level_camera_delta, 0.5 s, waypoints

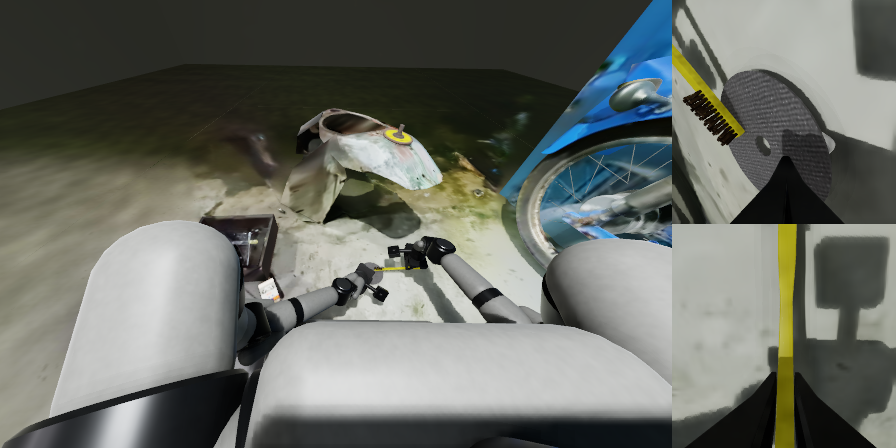R 302 683 401, -8 100 1, 9 0 100, 11. L 135 719 376, 42 76 50, -50 65 -57, 0. Base. Camera 739, 1 73 68, 100 -1 0

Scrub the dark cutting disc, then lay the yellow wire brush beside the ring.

R477504501500500501489 L499502498499500500500 B500500500
